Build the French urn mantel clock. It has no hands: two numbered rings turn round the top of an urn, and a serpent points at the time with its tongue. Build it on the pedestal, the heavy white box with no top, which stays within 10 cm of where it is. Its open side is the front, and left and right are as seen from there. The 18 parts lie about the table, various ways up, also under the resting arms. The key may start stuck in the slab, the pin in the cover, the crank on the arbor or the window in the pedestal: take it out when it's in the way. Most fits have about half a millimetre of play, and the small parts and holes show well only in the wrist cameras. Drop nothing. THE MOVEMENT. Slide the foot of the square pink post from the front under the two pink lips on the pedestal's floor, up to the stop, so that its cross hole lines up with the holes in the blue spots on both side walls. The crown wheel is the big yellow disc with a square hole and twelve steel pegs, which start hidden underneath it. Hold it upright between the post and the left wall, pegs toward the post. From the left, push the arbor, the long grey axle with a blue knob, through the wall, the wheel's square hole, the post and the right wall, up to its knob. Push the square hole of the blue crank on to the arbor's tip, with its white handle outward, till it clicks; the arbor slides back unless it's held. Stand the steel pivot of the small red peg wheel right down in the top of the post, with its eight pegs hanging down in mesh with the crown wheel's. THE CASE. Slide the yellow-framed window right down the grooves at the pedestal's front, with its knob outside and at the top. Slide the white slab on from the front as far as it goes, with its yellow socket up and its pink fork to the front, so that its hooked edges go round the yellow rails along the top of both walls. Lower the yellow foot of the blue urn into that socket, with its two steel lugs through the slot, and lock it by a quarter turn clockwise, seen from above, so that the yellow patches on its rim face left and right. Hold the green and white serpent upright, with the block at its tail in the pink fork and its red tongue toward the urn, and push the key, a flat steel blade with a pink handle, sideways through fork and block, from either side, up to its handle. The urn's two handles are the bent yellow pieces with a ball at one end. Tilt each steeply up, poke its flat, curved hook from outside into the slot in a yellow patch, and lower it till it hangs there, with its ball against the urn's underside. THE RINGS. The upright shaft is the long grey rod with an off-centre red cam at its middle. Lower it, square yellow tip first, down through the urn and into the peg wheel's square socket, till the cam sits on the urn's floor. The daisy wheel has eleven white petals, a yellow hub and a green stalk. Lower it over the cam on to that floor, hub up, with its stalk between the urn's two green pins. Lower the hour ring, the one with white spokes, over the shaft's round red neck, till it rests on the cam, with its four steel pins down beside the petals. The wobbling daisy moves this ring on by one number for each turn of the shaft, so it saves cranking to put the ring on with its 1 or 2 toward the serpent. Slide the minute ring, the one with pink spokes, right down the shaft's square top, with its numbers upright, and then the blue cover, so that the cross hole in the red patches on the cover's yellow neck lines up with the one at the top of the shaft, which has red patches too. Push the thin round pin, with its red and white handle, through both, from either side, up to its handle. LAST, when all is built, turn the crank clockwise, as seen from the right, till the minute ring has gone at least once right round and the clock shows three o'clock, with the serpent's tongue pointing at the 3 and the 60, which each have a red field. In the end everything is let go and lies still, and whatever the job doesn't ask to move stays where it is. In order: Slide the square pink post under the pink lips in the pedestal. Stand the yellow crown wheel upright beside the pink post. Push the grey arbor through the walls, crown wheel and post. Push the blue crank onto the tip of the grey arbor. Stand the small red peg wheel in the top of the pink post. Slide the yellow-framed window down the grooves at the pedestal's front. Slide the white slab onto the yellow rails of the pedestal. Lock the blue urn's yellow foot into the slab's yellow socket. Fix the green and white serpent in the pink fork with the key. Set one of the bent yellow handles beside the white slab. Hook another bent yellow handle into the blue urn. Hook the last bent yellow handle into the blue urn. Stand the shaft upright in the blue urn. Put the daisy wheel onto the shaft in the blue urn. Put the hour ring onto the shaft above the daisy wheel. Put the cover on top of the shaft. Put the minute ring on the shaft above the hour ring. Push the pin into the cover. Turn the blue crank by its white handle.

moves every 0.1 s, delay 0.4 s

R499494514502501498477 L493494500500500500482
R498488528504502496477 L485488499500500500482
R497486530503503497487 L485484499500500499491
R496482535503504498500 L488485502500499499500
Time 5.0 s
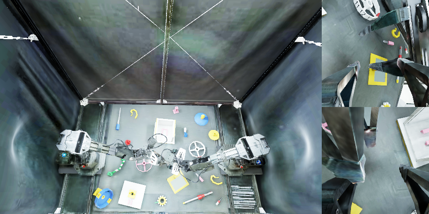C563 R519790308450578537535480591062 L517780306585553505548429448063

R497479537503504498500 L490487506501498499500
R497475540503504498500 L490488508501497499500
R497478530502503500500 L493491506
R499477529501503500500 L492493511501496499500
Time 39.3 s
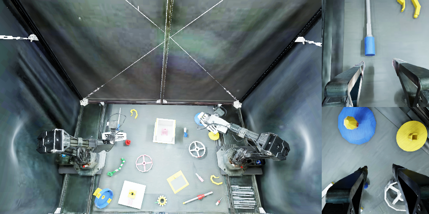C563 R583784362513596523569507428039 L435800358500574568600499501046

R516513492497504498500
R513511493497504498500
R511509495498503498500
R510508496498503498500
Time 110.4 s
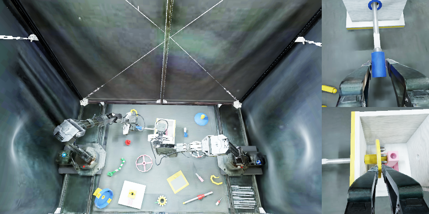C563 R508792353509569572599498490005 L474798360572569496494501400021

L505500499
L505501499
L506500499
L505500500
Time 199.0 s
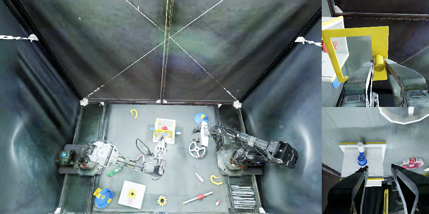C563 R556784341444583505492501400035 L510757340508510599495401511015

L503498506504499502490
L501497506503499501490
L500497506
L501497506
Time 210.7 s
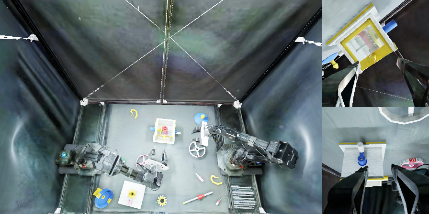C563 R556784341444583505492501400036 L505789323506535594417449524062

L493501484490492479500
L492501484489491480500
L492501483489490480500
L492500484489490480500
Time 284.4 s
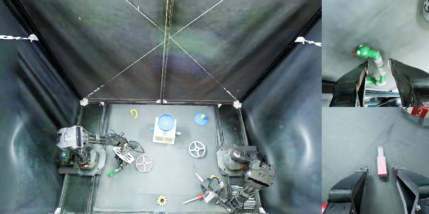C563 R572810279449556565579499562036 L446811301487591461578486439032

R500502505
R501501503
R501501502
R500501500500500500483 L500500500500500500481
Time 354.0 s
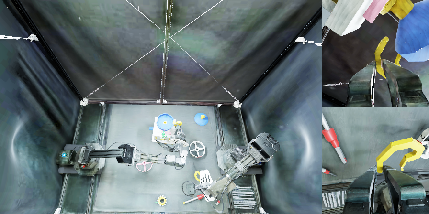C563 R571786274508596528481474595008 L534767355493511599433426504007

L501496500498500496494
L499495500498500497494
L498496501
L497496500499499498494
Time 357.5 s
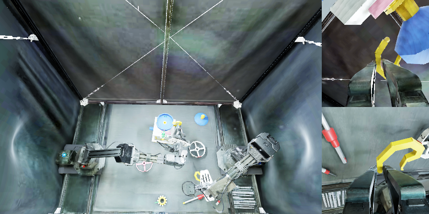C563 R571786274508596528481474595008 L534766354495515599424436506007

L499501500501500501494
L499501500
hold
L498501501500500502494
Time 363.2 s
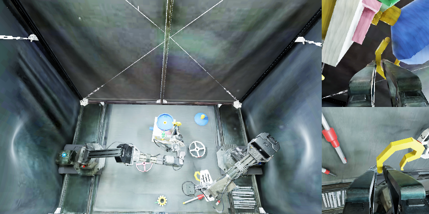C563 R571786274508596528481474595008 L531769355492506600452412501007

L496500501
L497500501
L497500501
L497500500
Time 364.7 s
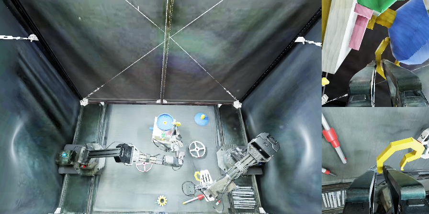C563 R571786274508596528481474595008 L529770355492505600460408502008

L501496501
L502495493
L502497484
L503496471
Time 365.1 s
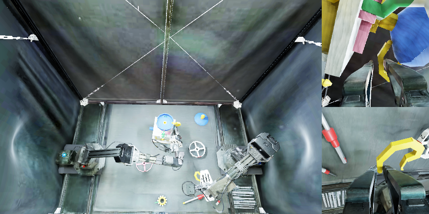C563 R571786274508596528481474595008 L529771355491506599461408502016

L505498460
L508487466500503494500
L508475480499504489500
L508458493499505483500
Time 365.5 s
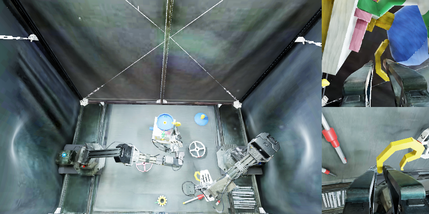C563 R571786274508596528481474595008 L529769353490505599460409501016

L507442498499506478500
L505435498498507476500
L502433497498507476500
L500433497499507476500
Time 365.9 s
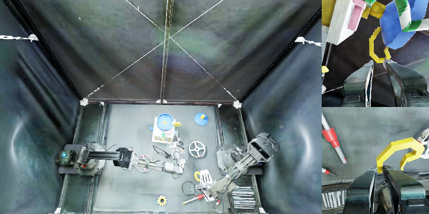C563 R571786274508596528481474595008 L531764344494506600453412503016

L497433496499506476500
L495434497499507476500
L493433496499507476500
L490433495499507476500
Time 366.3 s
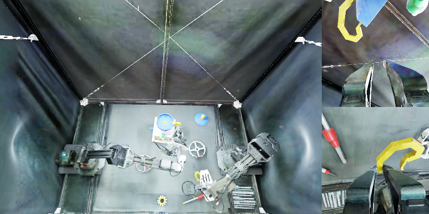C563 R571786274508596528481474595008 L532746344502508600434425507016

L488435495499507476500
L486434495499507476500
L483434496499507476500
L480434497499507476500
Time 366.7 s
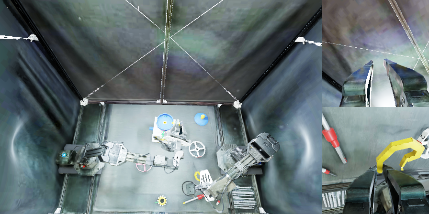C563 R571786274508596528481474595008 L530722345511507599415449513016

L477435497499507476500
L475436498499508476500
L473437497499508476500
L470442498498508477500
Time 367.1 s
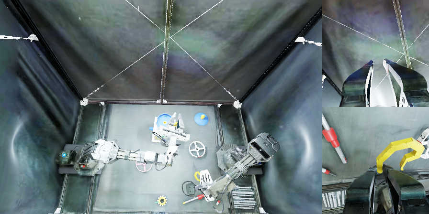C563 R571786274508596528481474595008 L524700345519504598406474519016

L468445498498508477500
L480465497498506485500
L495487496500503494500
L507502495
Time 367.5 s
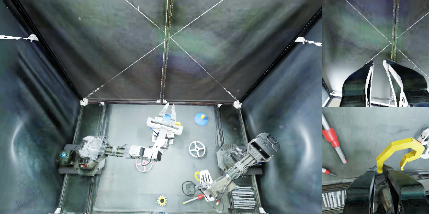C563 R571786274508596528481474595008 L515678346527498596404501527016

L509504494
L509505494
L509505494
L508504495
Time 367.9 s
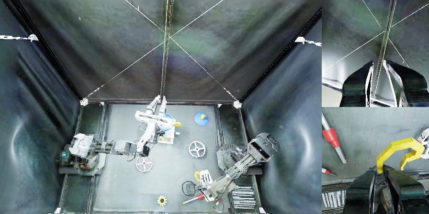C563 R571786274508596528481474595008 L506666347530495595406517530016

L507505497
L504503499
L502501500
hold
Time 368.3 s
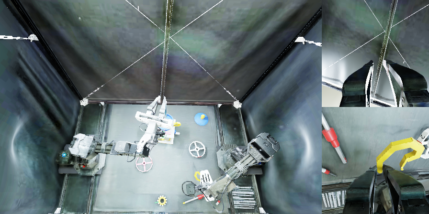C563 R571786274508596528481474595008 L507666346531495595407518531016

hold
hold
hold
hold
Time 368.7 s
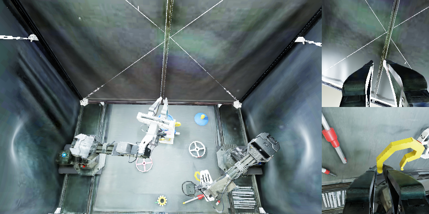C563 R571786274508596528481474595008 L508667345531495595407517532016

hold
L485486502497504493500
L469471504493508487500
L459473504488511487500
L458484504485513490500
L470507498483514497500
L479524495483515502500
L487537491483514507500
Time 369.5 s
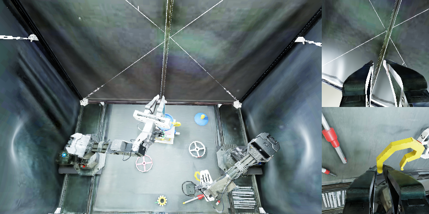C563 R571786274508596528481474595008 L505663346535495594409524535016

L492543488484513510500
L496534491489509509500
L497535489490508510500
L495539488490509511500
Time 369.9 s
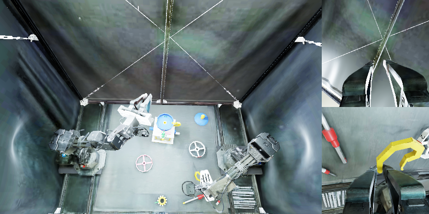C563 R571786274508596528481474595008 L492663345551512585419539543016

L495538489491508510500
L494538488490508510500
L493541485489509511500
L492538486490508510500
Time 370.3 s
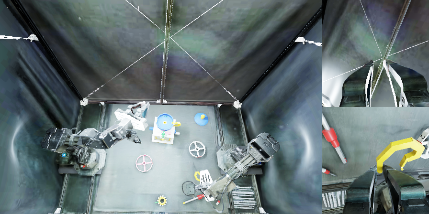C563 R571786274508596528481474595008 L491673342558527577420539547016

L490539486490507510500
L489542484490508511500
L489540483490508511500
L487540482490508511500
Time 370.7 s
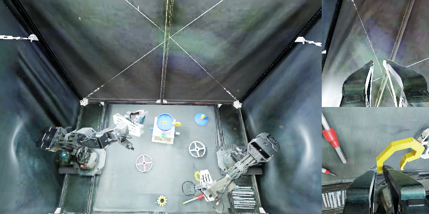C563 R571786274508596528481474595008 L488686336563543565422536551016

L486541481489508511500
L485540481489508510500
L484540480489508510500
L483540479489508511500
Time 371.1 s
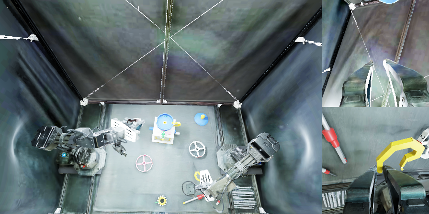C563 R571786274508596528481474595008 L484698330563557553423535554016

L483539478489508511500
L481539478488507511500
L480538478488507510500
L479539478488507510500
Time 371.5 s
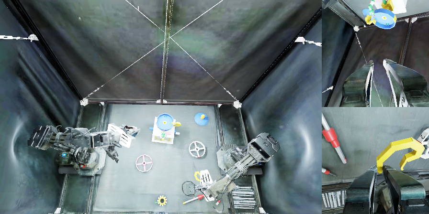C563 R571786274508596528481474595008 L478709323562568539426535557016

L479538477489508510500
L478536476488508510500
L479534476489507510500
L485526483492505508500
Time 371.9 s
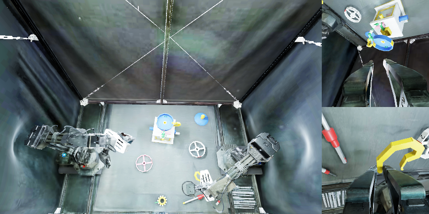C563 R571786274508596528481474595008 L471719315558578523428536559016

L487522485493504507500
L488521485493504507500
L488521486493504507500
L490519488494504506500
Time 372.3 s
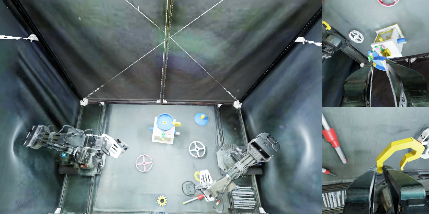C563 R571786274508596528481474595008 L464728307553584508430538561016

L492516491495503505500
L493515492496502505500
L494514493497502505500
L495514493497502505500
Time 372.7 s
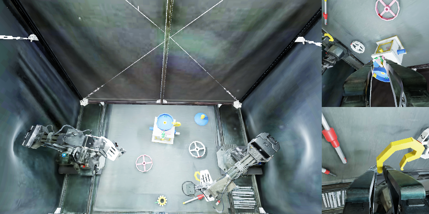C563 R571786274508596528481474595008 L460732303549587500431539561016

L494514492496502505500
L494514492496502505500
L496512494498501504500
L498510497499501503500
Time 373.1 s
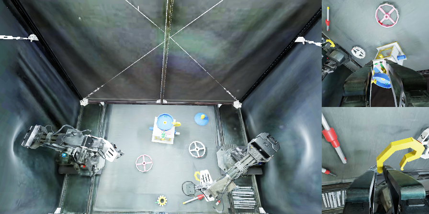C563 R571786274508596528481474595008 L458735301548588496432540561016

L499509497499501503500
L500508497499501503500
L500508497499501503500
L500509497499501504500
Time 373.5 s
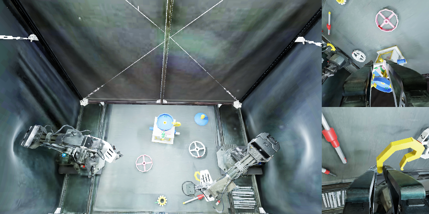C563 R571786274508596528481474595008 L456736299546588493432540561016

L500507498499501503500
L500505499
L500502500
hold
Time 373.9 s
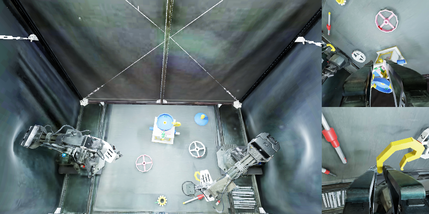C563 R571786274508596528481474595008 L456737299546588492432540561016

hold
hold
hold
L502500502498495501514
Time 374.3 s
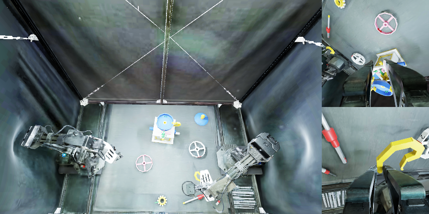C563 R571786274508596528481474595008 L456738298544589491432540562016

L504500503496490502514
L505500506493484503508
L506497507491482503500
L507495508490480502500
L507495508491480502500
L507495507491480502500
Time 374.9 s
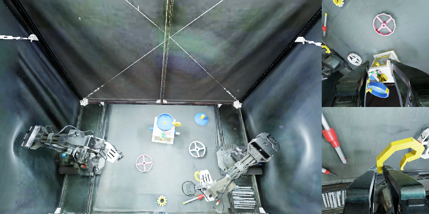C563 R571786274508596528481474595008 L456739299543590492428539558029

L507495507491480502500
L507494508491480502500
L507495509491480502500
L507494508491480502500
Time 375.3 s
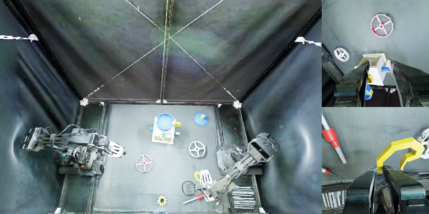C563 R571786274508596528481474595008 L459740302539592492414540532029

L507493508491480502500
L507494508491480502500
L507494509491480502500
L507494508491480501500
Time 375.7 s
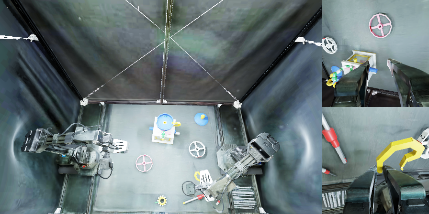C563 R571786274508596528481474595008 L461740304537592491408538509029

L507494509491480501500
L507494509492480501500
L507494509492480502500
R486498502502502502492 L506493509492481501500
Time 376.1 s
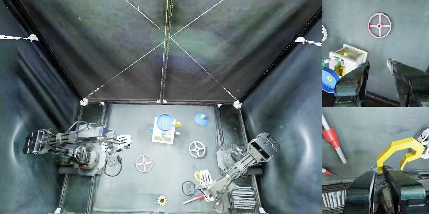C563 R571786274508596528481474595008 L464740308535593490408532478029

R471495503505505504492 L506494509492482501500
R469494503505505505492 L504493507494487500500
R466494506505505506492 L504493506495489500500
R462493506506505506492 L505493506495488500500
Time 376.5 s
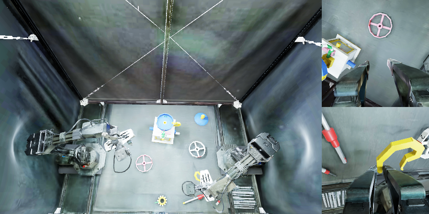C563 R571786274508596528481474595008 L466740311533594489414525456029

R457492508507507507492 L505493507495486500500
R456492510507507507492 L505493507495486500500
R456492511507507508492 L505494507494487500500
R456492512507507508492 L505494507494487501500
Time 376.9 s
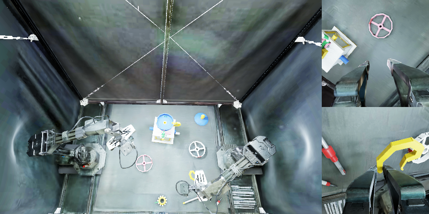C563 R562785275505594533486468594008 L467740314532594487423518439029

R457492514507508508492 L506494507494487501500
R457491515508508509492 L506494507495487501500
R457492516508508509492 L507494507495486500500
R458492517508508509492 L507495507495487501500
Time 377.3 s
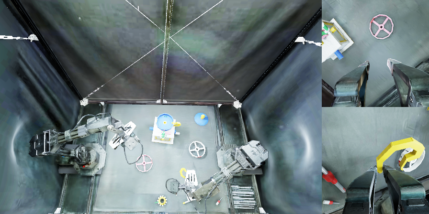C563 R548783278501592540496460591008 L469740317532594486433511426029

R458491520508509509492 L508494508495487501500
R459491522508509509492 L508495508495487501500
R473492515505506507492 L506494505497492500500
R474492516506506507492 L507494505497492500500
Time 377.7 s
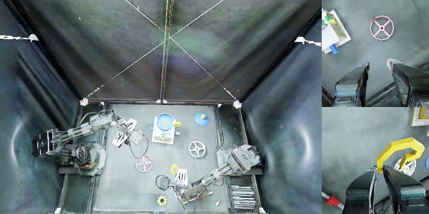C563 R532781283497587550509451587008 L471741320530594484448502415029

R470491519507508509492 L509495506495489500500
R465491524508509510492 L510496507494487501500
R464491530509510510492 L512497508494487502500
R465491531509511510492 L513498508495488503500
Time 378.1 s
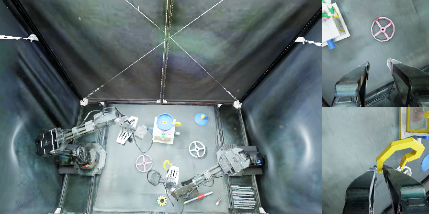C563 R521781288495583556519446582008 L473742322529594483459496409029

R468490529509510510492 L513497508495488502500
R470490531510510510492 L515500508494488503500
R471490532510511511492 L518501509494487503500
R475490529509510510492 L516502508495489503500
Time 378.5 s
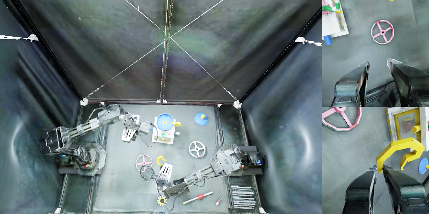C563 R509780296494576565533440573008 L477743325527594479475486404029

R478489531509510511492 L517503507495489503500
R481490530509510511492 L517503508495489503500
R482489529508509510492 L516502507495490503500
R487489521506507507492 L512498505497493501500
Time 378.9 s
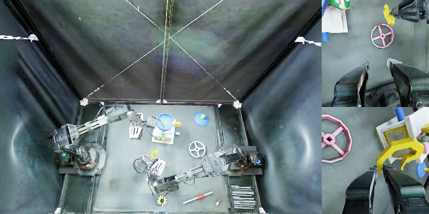C563 R499780306496568573547436562008 L482747329523594475491477403029

R491489518505506507492 L509497504498494500500
R493489516505505507492 L508497504498495500500
R493488515505505507492 L508496504499495500500
R494489515504504506492 L507495504499495500500
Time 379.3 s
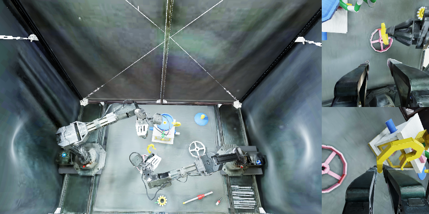C563 R492780315498561579558436550008 L487751331520594471505470405029

R494488513504504506492 L507494503499496499500
R494489511504504506492 L507493503499497498500
R495488511503504506492 L505494503500497499500
R496488510503503506492 L506493503500496499500
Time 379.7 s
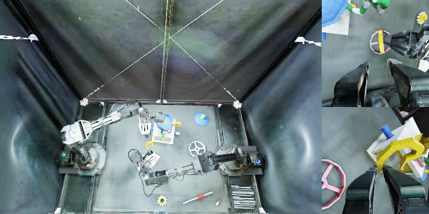C563 R490780320500557582563436544008 L490754333518593469513467407029

R496487510503503506492 L505492502500497498500
R497488507502502504492 L503490501501498497500
R498488505502501504492 L502489501501499497500
R498487503501501504492 L502489500501500497500
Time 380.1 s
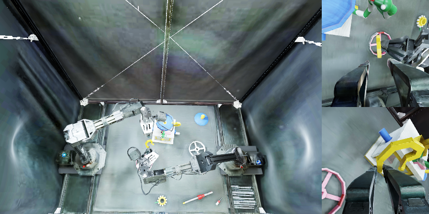C563 R489781323502554584566436540008 L492755334517593468517465408029

R498488503501501503492 L501489500501500497500
R499488503501501503492 L501489500502499497500
R499488503501500503492 L501490500502500497500
R499489503 L500491500
